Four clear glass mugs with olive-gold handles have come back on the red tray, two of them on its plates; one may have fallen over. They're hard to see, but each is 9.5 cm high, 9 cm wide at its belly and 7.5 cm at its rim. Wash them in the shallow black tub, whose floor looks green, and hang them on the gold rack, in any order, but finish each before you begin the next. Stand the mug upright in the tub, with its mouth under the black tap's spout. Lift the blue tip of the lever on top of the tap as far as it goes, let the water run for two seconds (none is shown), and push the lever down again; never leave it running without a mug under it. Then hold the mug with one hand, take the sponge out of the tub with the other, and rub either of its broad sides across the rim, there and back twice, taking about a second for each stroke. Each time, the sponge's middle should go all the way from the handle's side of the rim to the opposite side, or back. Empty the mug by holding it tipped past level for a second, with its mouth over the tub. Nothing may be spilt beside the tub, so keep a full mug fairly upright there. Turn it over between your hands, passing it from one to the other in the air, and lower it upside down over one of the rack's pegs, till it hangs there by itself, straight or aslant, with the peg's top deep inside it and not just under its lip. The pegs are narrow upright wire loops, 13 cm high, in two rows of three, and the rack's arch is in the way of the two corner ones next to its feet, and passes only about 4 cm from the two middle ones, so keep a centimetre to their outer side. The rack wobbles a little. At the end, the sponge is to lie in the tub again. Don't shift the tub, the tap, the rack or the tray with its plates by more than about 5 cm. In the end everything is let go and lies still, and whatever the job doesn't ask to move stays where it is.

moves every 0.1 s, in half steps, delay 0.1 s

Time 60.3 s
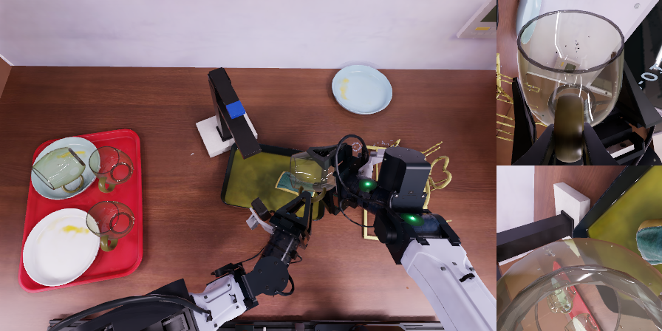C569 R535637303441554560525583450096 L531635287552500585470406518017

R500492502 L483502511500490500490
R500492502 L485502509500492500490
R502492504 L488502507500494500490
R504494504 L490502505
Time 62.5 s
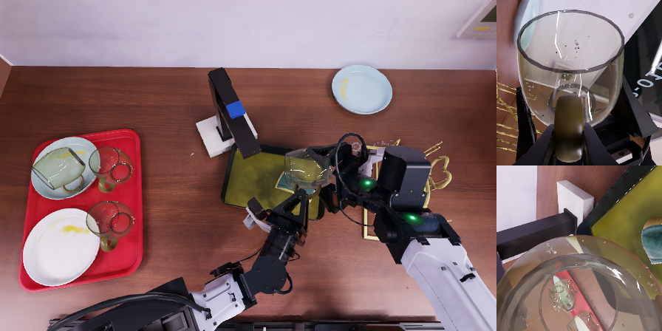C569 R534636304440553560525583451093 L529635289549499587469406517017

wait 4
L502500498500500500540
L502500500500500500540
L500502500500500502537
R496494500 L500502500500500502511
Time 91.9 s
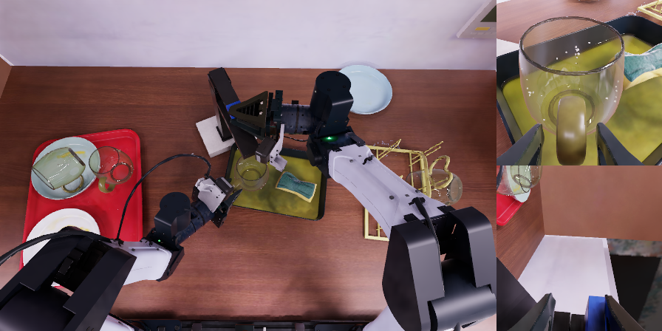C569 R492614322401507512493400498030 L492662300568535565569500428035

R582506493477524491500
R565518488473528490500
R500500500500500500500
R500500500500500500500
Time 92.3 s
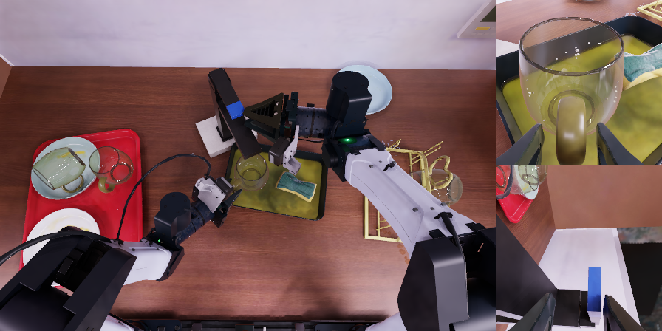C569 R498614321402510517491401507030 L492661300568535565569500428035

R495510508
R498492500
R498480498
R498480498
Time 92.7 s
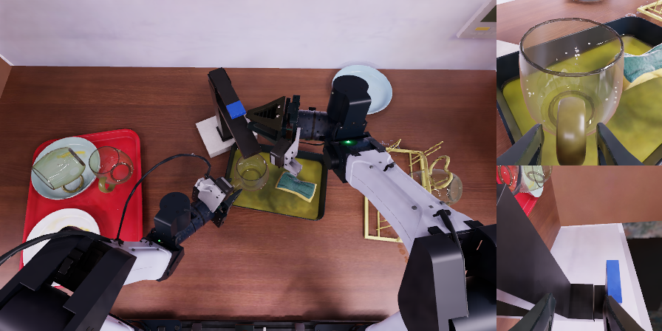C569 R500618322402512518490401511029 L492661300568535565569500428035

R498480498
R498480498
R498480498
R498480498
R498482500
R498484500
R498486500
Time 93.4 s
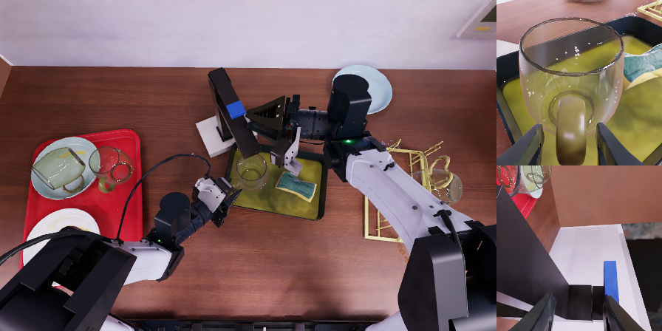C569 R500617322402512518490401510029 L492661300568535565569500428035

R498488500
R498490498
R498492498
R498494498
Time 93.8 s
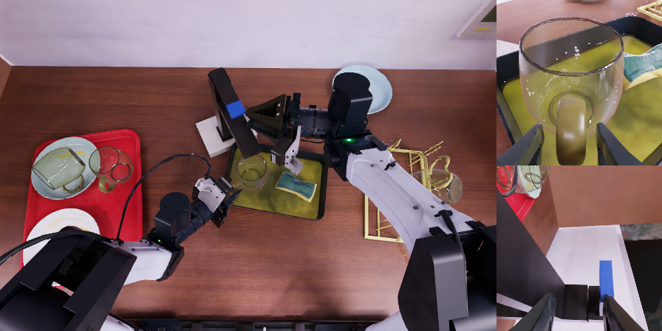C569 R500616322402511517490401509029 L492661300568535565569500428035

R498494498
R512490495
R526486492
R549484487498504498500
R569484486496506498500
R573500485488514495500
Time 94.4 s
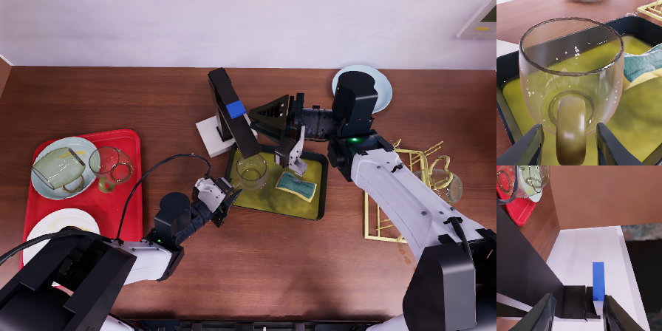C569 R503614320402512517490401513029 L492661300568535565569500428035

R561520482479518491500
R545540479471524490500
R541554483469528486500
R541564487463532484540
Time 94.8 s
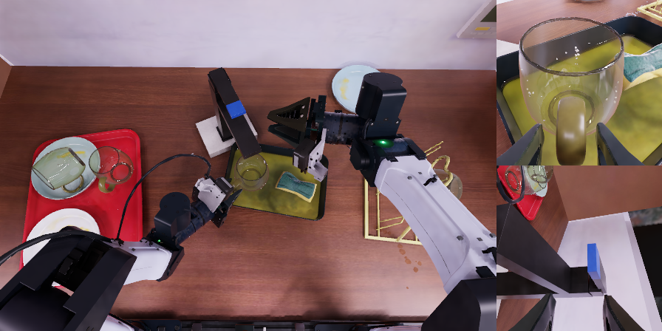C569 R510613317404518523488404525029 L492661300568535565569500428035

R544566491459536485540
R546566491459538485531
R545568489455538485513
R547568487453538485506
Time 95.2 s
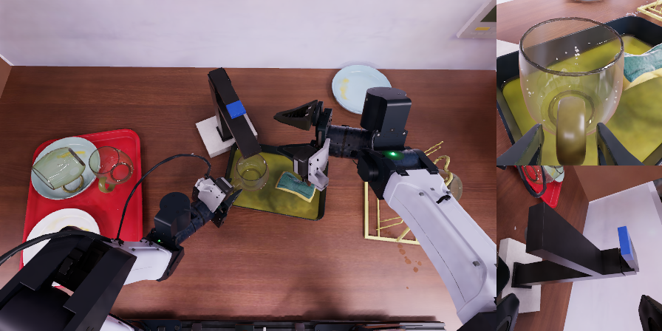C569 R515619314410530532486411544078 L492661300568535565569500428035

R547568487453538485500
R547568487453538485500
R547570485453538485500
R547570483453538485500
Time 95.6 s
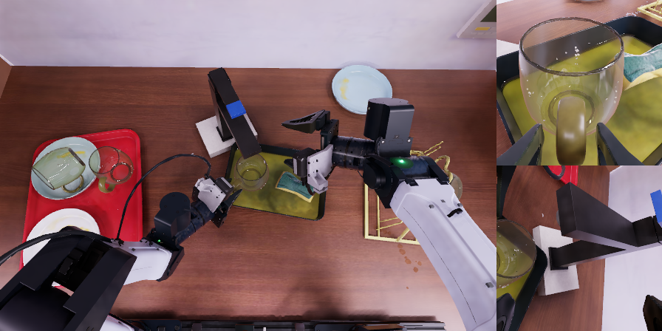C569 R519625311418544537488424564081 L492661300568535565569500428035

R547572483453538485500
R547570481453538485500
R549570481453540485500
R549568479453540485500
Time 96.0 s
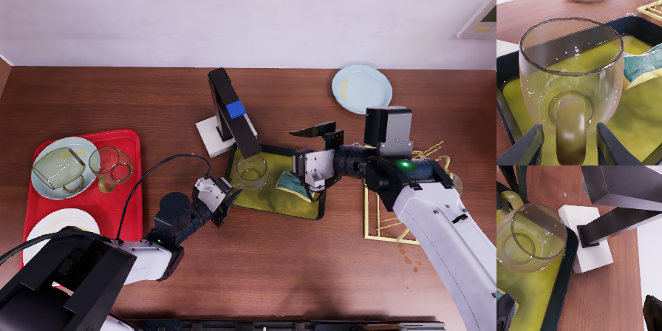C569 R524631308428558538494441580081 L492661300568535565569500428035

R549566479453538485500
R547564479455538485500
R547560481457538485500
R547558483457538485500
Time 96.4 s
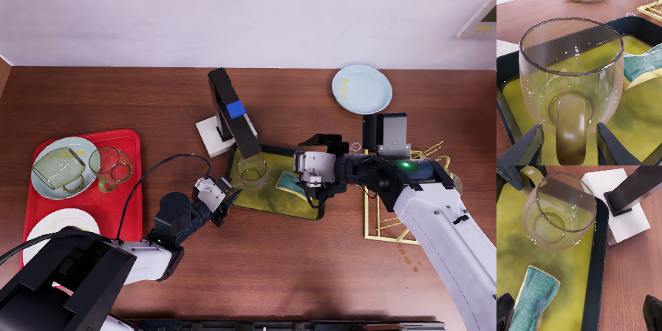C569 R528638305437570534503458591081 L492661300568535565569500428035

R547558485455538485500
R545556489457536485500
R542558491459534487500
R538556492465528488500
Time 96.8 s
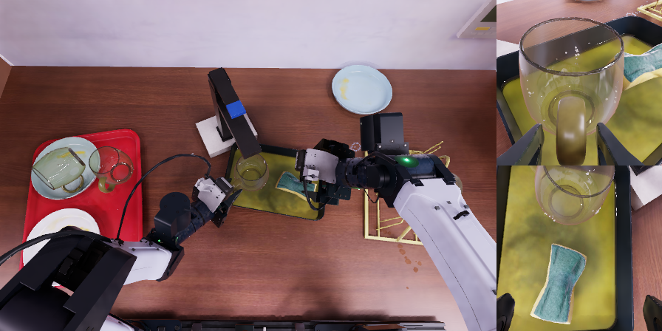C569 R533643301449582527517479596081 L492661300568535565569500428035

R534550492471526490500
R530544492473522492500
R527542490475520492500
R528542492476518494500
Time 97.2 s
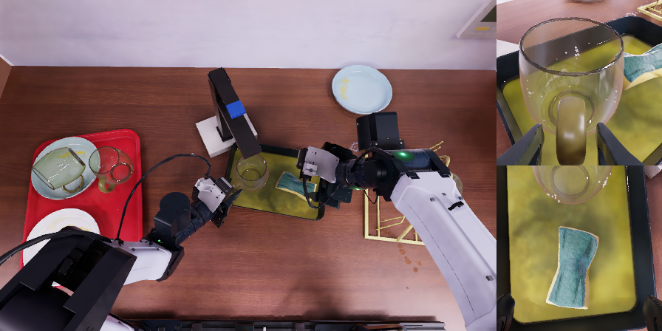C569 R536647300455586522525488596081 L492661300568535565569500428035

R526538492480516493500
R524538492480514493500
R524536492480514493500
R520534495482512495500
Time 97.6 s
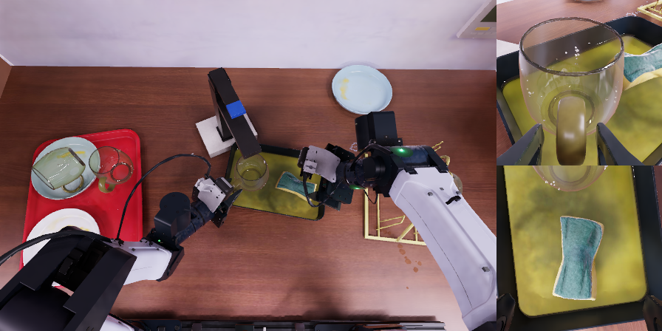C569 R538649299458589518531495595081 L492661300568535565569500428035

R518532495486510497500
R516528495490508497500
R516528493490506499500
R516528493490504499500
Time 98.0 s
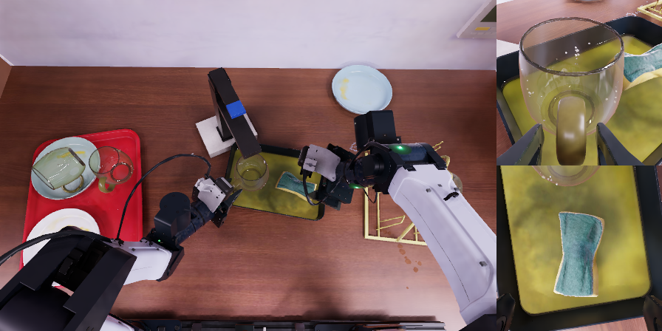C569 R538650299460590517534497594081 L492661300568535565569500428035

R514528493490504499500
R510524493490504499500
R505518492494502498500
R504510494
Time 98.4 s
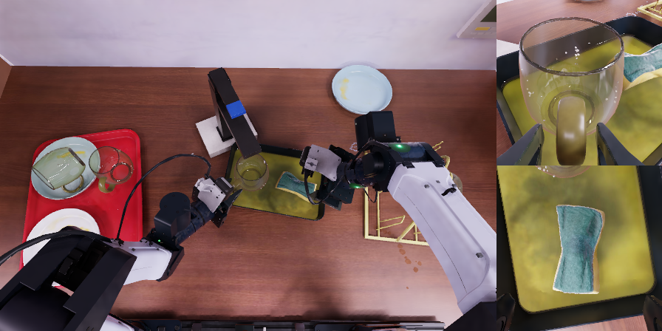C569 R539652299460590516535499594081 L492661300568535565569500428035

R501508492
R501508492
R502506494
R500504496
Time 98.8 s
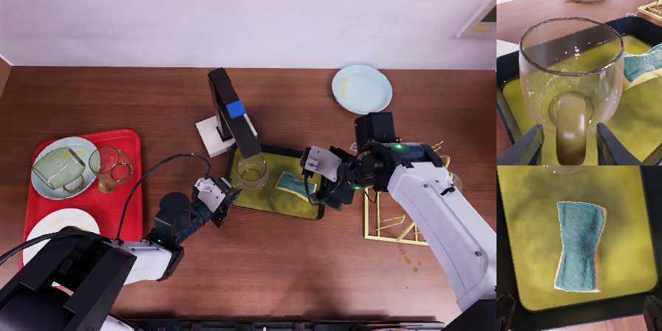C569 R540653299461591515536500593081 L492661300568535565569500428035

hold
hold
hold
hold
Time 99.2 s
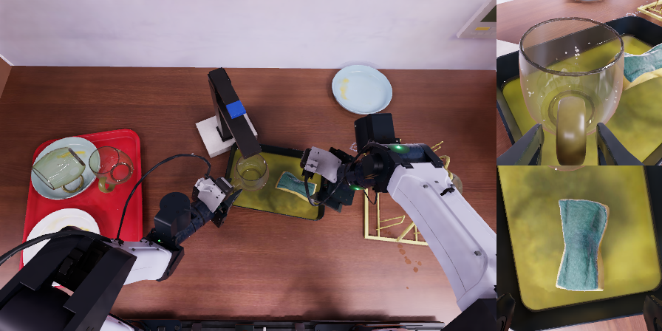C569 R540653298461591514536501593081 L492661300568535565569500428035

hold
R494524504498504496500 L500500500500500500464
R487550509494506492500 L500500500500500500464
R490544507494506492500 L500500500500500500484
R484546503494504492500 L500500500500500500484
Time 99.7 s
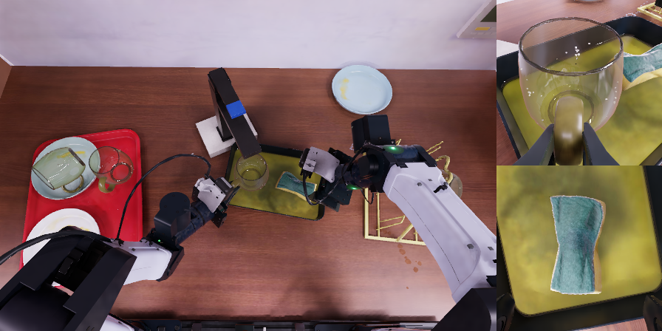C569 R540657299463592514538502592081 L492661300568535565569500428017

R483540509498504494500 L500500500500500500484
R481544509498504496500
R484542503496502496500
R486532503
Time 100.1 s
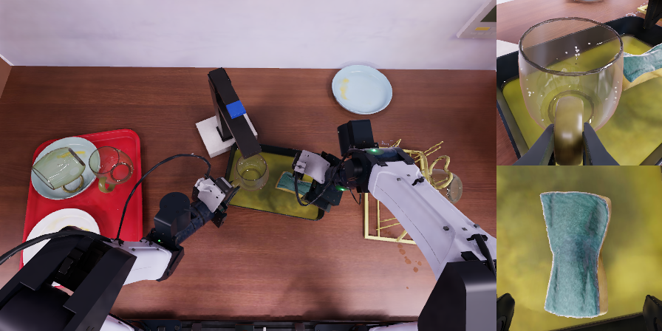C569 R538664300466593513541503591081 L492661300568535565569500428017

R488518505
R486516505
R486516505
R486520503
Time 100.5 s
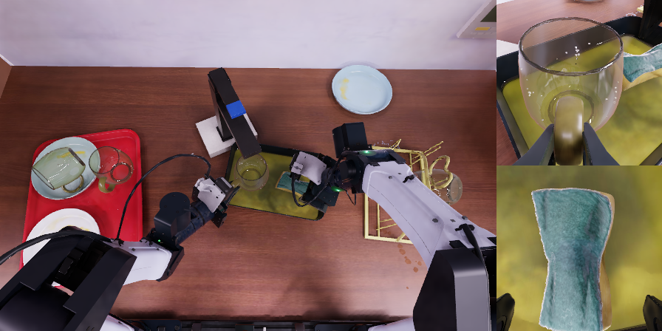C569 R538668301467593512542503591081 L492661300568535565569500428017

R486520503
R484520503
R486516503
R488510501
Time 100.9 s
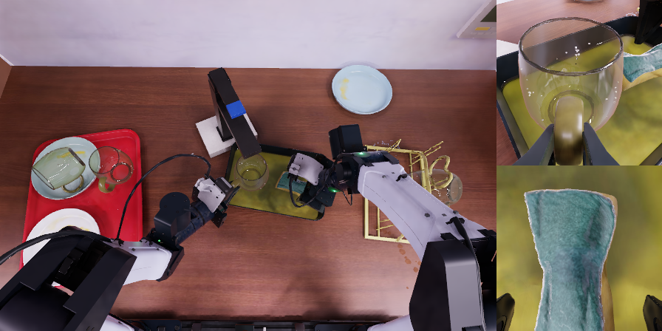C569 R537671301467594512542503591081 L492661300568535565569500428017

R490506503
R490504503
R490504503
R492502501
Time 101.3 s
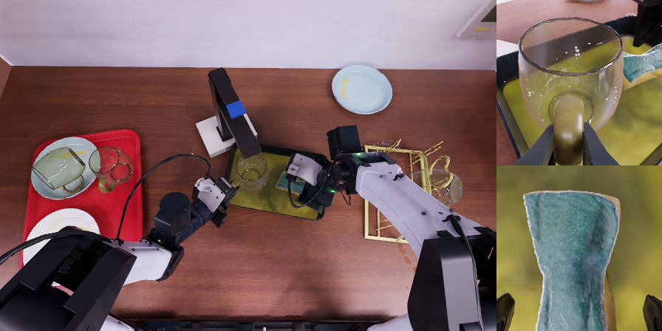C569 R536671301467594512541503591081 L492661300568535565569500428017

R496502500
hold
hold
hold
R500500500500500500460
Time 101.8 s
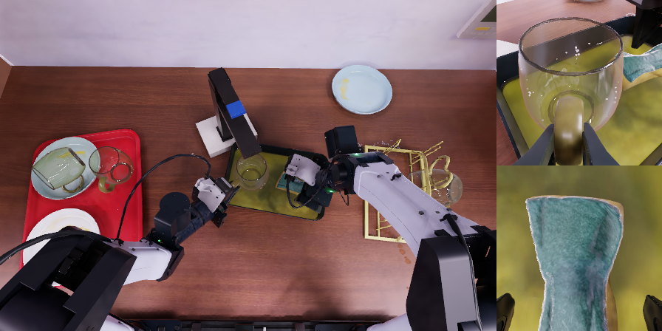C569 R535672301467594512541503591081 L492661300568535565569500428017

R500500500500502500460
R500500500500500500460
R500500500500500500460
R500500500500500500460
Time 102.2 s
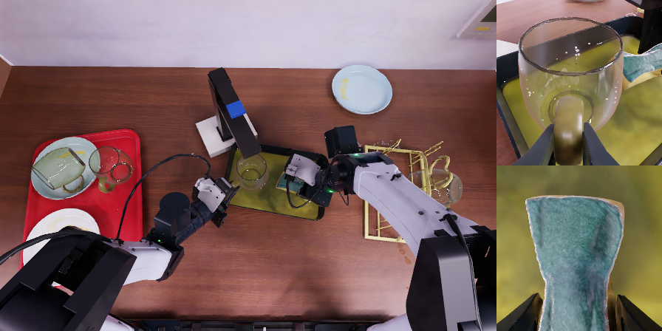C569 R535672301467594512541503591045 L492661300568534565569500428017

R500498500500500500460
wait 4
R500482500
R500466500
R500436506
R499408512506504500490
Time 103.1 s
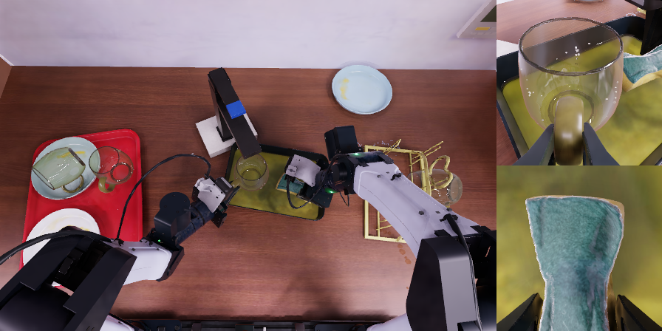C569 R536671299467594509541506591045 L492661300568534565569500428017

R498388524512504501490
R492376537516508503490
R490376537516512503490
R490378533514516503490
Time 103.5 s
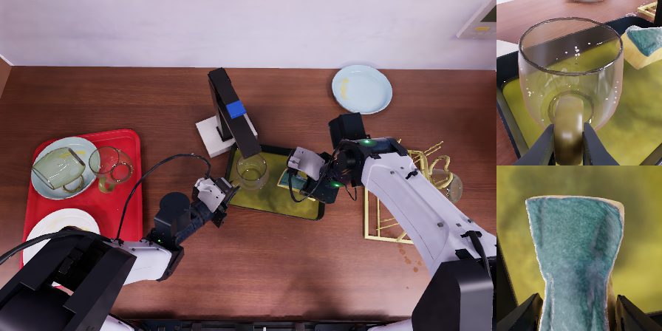C569 R535659300468594507543508590045 L492661300568534565569500428017

R494400526514514503490
R496398532514518503490 L502496500
R498394532512520501490 L504492500
R498400532512520501490 L504490500
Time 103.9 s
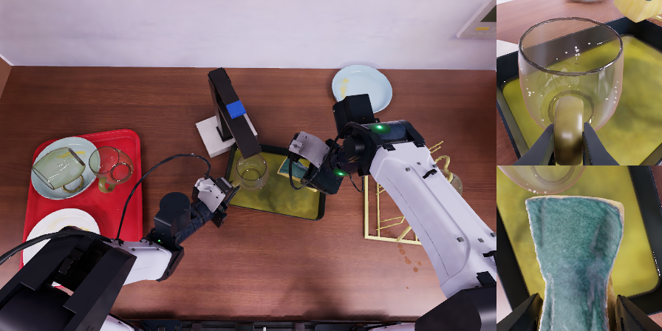C569 R534647302469594510550507586045 L492661300568534565569500428017

R500420532512516499490 L528484496502506500490
R506438524510512499490 L550480491502512498490
R505454518508508499490 L573478485502520498490
R503468512506504500490 L589478480502528498490
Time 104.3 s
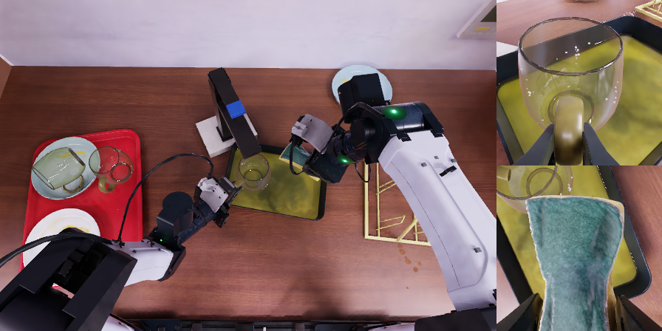C569 R534638306470594514555505583045 L493661300568535564569500427017

R503476508506502500490 L575478485504524498490
R503488508506502500490 L567484488506522496490
R501498508 L564488492506520496490
R501498508 L554488495506518496490
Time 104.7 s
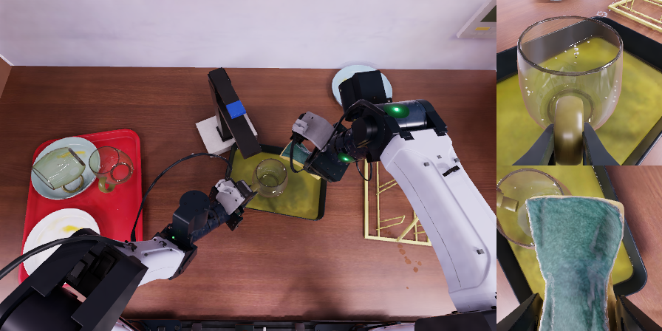C569 R535637307471594516557504582045 L504661297575536556560499420017

R502512502 L538490496504514496490
R502518500 L526492496504510498490
R502520498 L524492496504508498490
R502514500 L522494497504508498490
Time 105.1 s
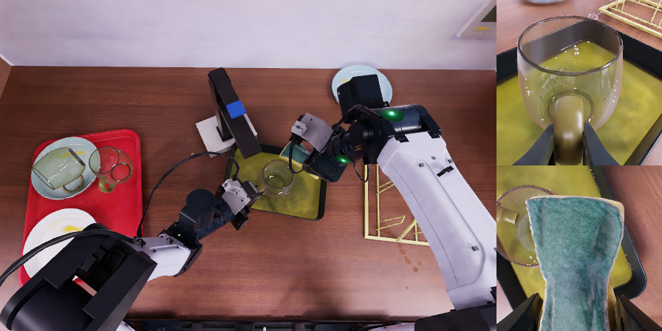C569 R535640307471594517557503582045 L507661297577535553557499418017

R500510502 L522496497504508498490
R502510500 L522496497504508498490
R502512500 L520494497502508500490
R502512500 L520494497502506500490
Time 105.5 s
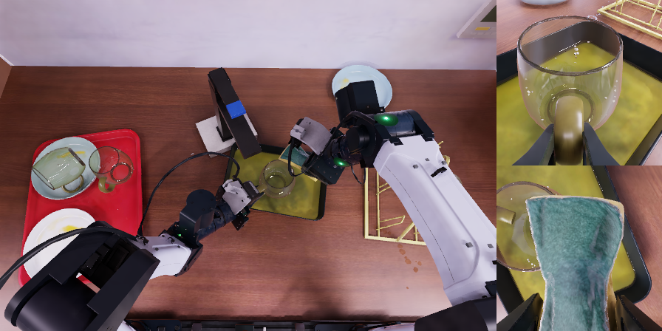C569 R535643307471594517557503582045 L508662297577535553557499418017

R502506502 L520494497502506500490
L520494497502506500490
L516494497
L510494499
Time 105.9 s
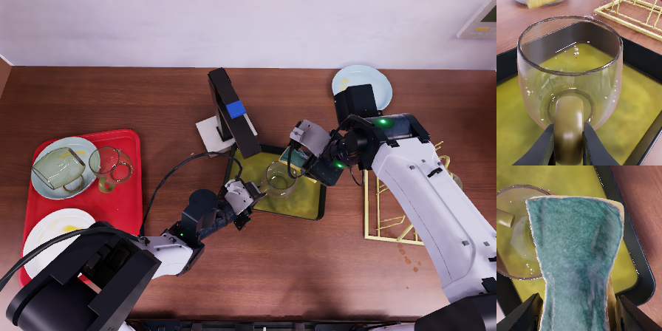C569 R535645307471594517557503582045 L509661296578535552556499417017

L506494502
L504494502
L502496502
R500496500 L502496502
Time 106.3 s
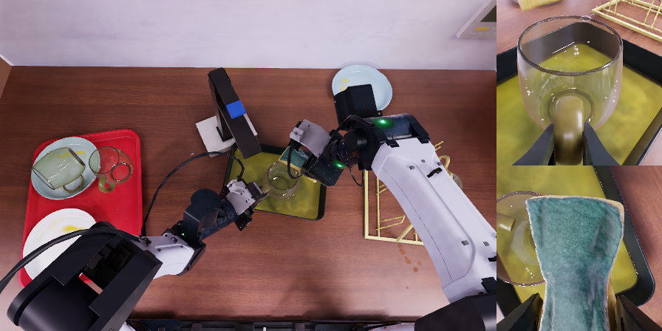C569 R535645307471594517557503582045 L510661296579535551555499416017

R500496500 L502496502
R500496500 L500496502
R500496500 L500496502
R500496500 L500496502
R500496500 L500496502
R500494500 L500496502
R500494500 L500496502
R500496500 L500496502
R500496500
R500496500 L500496502
R500496500
R500496500
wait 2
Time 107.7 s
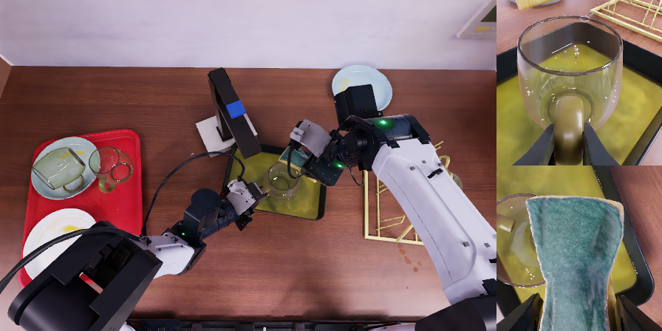C569 R535645307471594518557502582045 L510661296579535551555499416017

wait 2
R502504502500494502490
R502508502502488502490
R500514502502488502490
R500520500500490502490
R500518498498492502490
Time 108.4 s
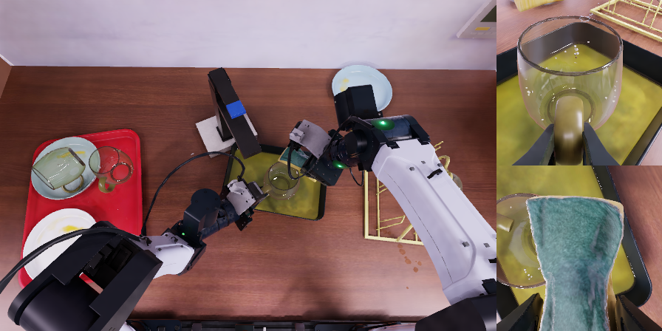C569 R535645307470594518555501584045 L510661296579535551555499416017

R500520500498494502490
R500524500498494504490
R500522498496496502490
R500524498496496502490
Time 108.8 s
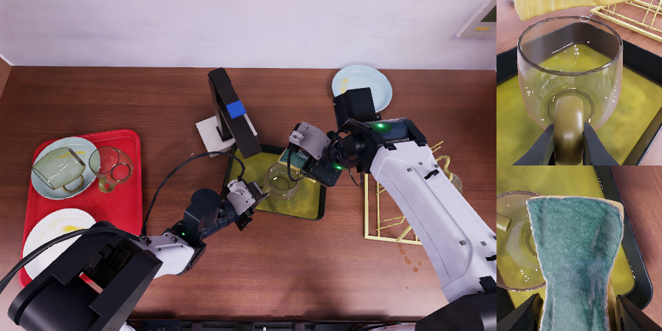C569 R535647307470594519554500584045 L510661296579535551555499416017

R500526500
R500526498
R500528498496496502490
R500528500
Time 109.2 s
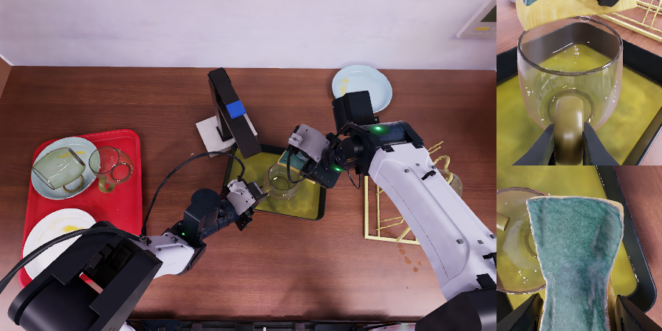C569 R535648307470594519554500584045 L510661296579535551555499416017

R500528498494496502490
R500500500500500500490
hold
hold
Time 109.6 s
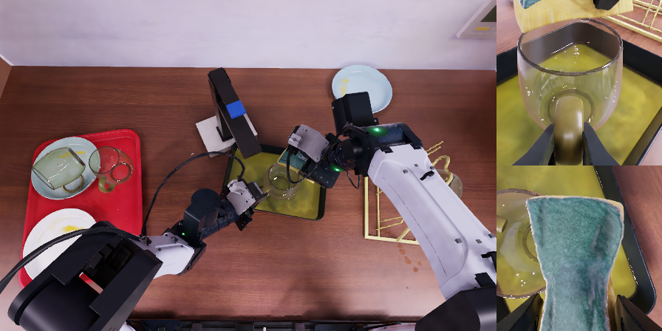C569 R534649308470593520553499585045 L510661296579535551555499416017

hold
R502506498496498500490
R500514496492498501490
R481516479494498502490
R464518464494498502490
R446520443492498501490
R429520428490498501490
R436520436492500501490
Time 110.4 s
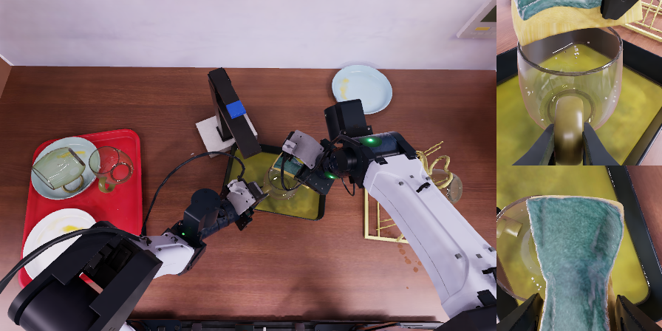C569 R529649303469593520553499585045 L510661296579535551555499416017

R440520436490502501490
R442520434490504501490
R455518449490504499490
R474518464492504499490
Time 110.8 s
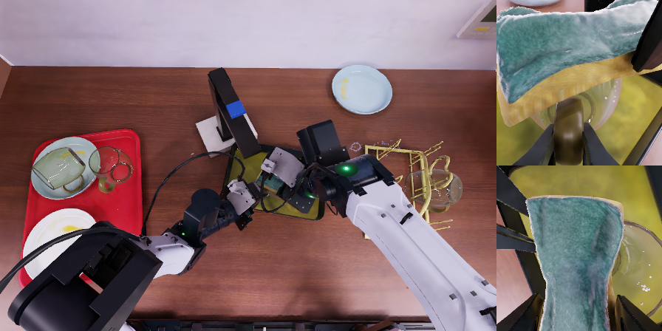C569 R519649294468593520551499586045 L510661296579535551554500416017

R489518479492504499490
R497518486492502499490
R499518490492500499490
R521518513494500498490
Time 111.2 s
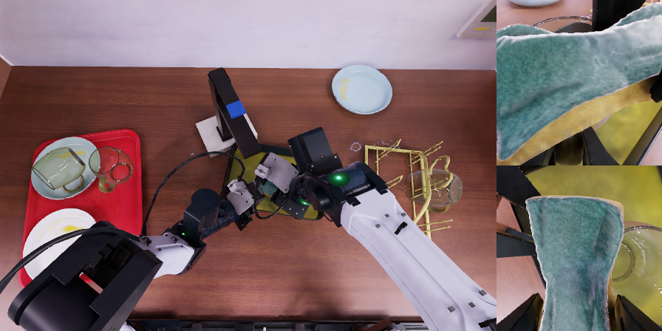C569 R517649292469593520553500585045 L510661296579535551554500416017

R542522533494500498490
R540522534494498498490
R549522545494496496490
R555522551494494494490
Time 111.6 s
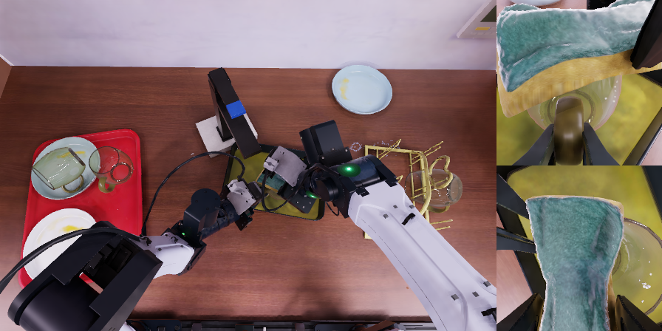C569 R521649295467592521555501584045 L510661296579535551554500416017

R560522554494496494490
R564522556496494494490
R568524558496494494490
R551524545496494494490
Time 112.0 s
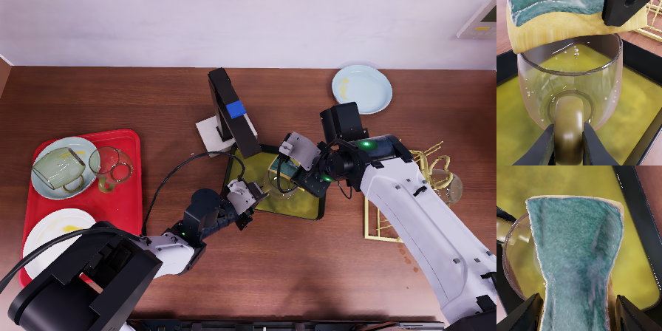C569 R530649304468593520555501584045 L510661296579535551555500416017

R532524528496494496490
R517524515494494496490
R510524507494496496490
R506522504494496496490
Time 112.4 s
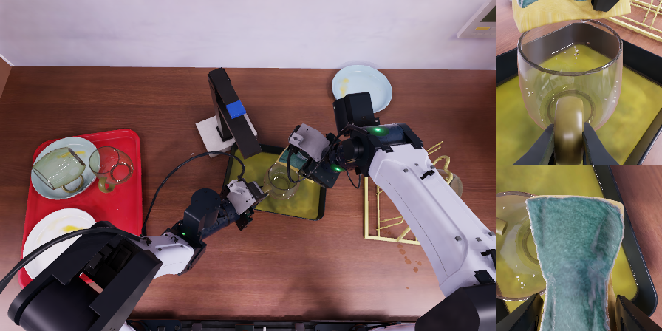C569 R534649308468593520554501584045 L510661296579535551555500416017

R485524483494498496490
R462526462494498496490
R463526460494498496490
R446526443490498499490
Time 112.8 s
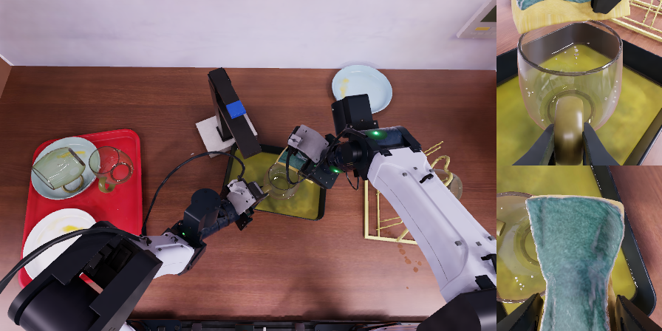C569 R533649307469593522554498584045 L510661296579535551555500416017

R438528434488498501490
R442528432486500501490
R439526428486500501490
R439526430488502499490
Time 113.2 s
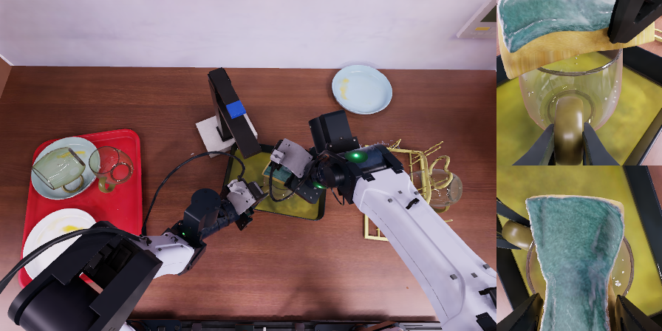C569 R524649300469592522552497585045 L510661296579535551555500416017

R450526439486502499490
R469526458488502499490
R486526473488504499490
R495526480490502499490
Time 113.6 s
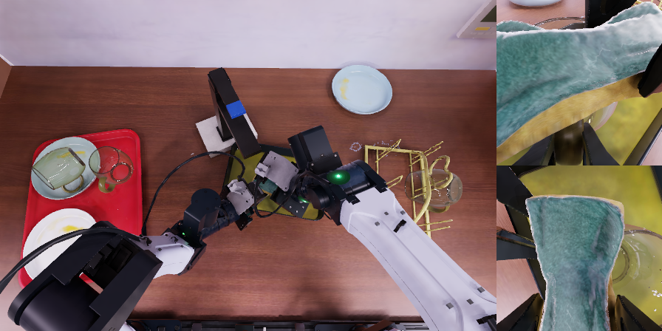C569 R517649293469593521552498585045 L510661296579535551555500416017

R499524484490500499490
R520524507490498499490
R542524525490498499490
R540522528490498499490
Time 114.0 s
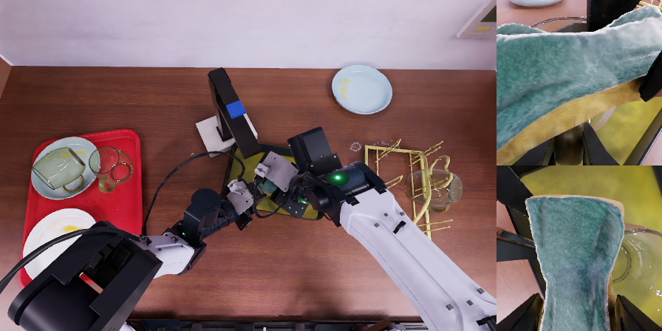C569 R518649293468592521553500585045 L510661296579535551555500416017

R551524541492498495490
R555526545494496494490
R557526550496496494490
R546526537496494492490
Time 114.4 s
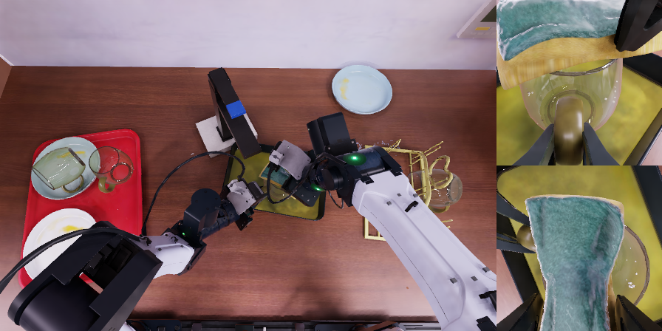C569 R523649298466592520554502584045 L510661296579535551555500416017

R540526530494494492490
R538526526494496492490
R538528528494498494490
R532528524494498494490
